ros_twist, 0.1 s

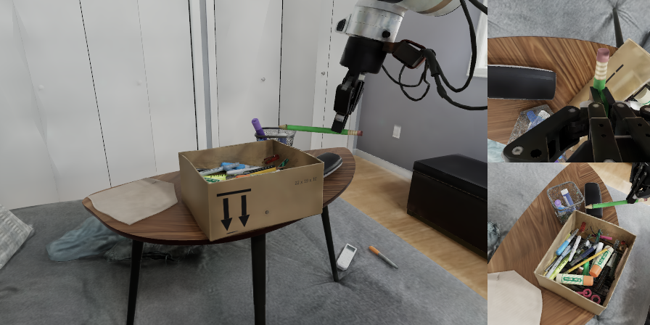R 513 88 156, 18 20 -96, -49 87 9, 7. Camera 36 595 309, 82 -48 -32, -52 -86 -4

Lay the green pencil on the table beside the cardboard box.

twist: {linear: {x: -0.029, y: -0.038, z: -0.089}, angular: {x: 0.00, y: 0.00, z: -0.24}}
gripper: {position: 0.000}
